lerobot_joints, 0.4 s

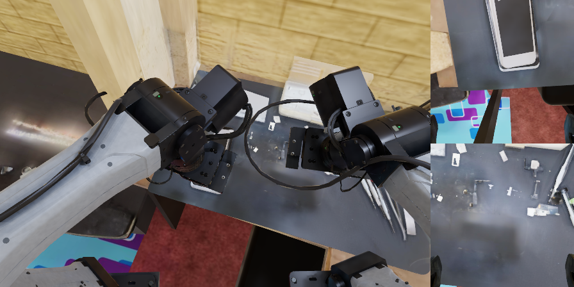R joints 19 63 56 -65 10 27, 223 -186 156, 33 -7 -94, -18 -98 1, 98. L joints -45 82 73 -72 -8 -21, 208 54 166, 20 -1 -98, -38 -92 -7, 98. Camera 0 15 703, 42 -1 -91, -2 -100 0
{"right_j1.pos": 18.9, "right_j2.pos": 63.5, "right_j3.pos": 55.8, "right_j4.pos": -64.9, "right_j5.pos": 10.2, "right_j6.pos": 27.5, "right_grip.pos": 100, "left_j1.pos": -45.1, "left_j2.pos": 82.5, "left_j3.pos": 72.7, "left_j4.pos": -71.9, "left_j5.pos": -7.8, "left_j6.pos": -21.5, "left_grip.pos": 100}

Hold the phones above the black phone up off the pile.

{"right_j1.pos": 25.8, "right_j2.pos": 63.6, "right_j3.pos": 50.0, "right_j4.pos": -60.3, "right_j5.pos": 13.6, "right_j6.pos": 38.0, "right_grip.pos": 100, "left_j1.pos": -40.2, "left_j2.pos": 100.3, "left_j3.pos": 85.0, "left_j4.pos": -71.1, "left_j5.pos": -2.5, "left_j6.pos": -21.8, "left_grip.pos": 100}
